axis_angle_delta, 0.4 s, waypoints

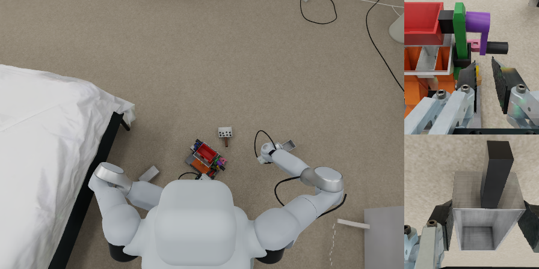R 455 -480 68, 26 -43 -86, 86 51 1, 56. L 301 -73 190, 68 -56 -48, -63 -77 0, 18. Camera 43 -14 1495, 34 0 -94, 1 -100 0

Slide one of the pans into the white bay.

right position: -3.4 6.3 -0.5; rotation: 0.00 0.02 1.00 26.0; gripper: 4.3
left position: 0.0 0.0 0.0; gripper: 1.9
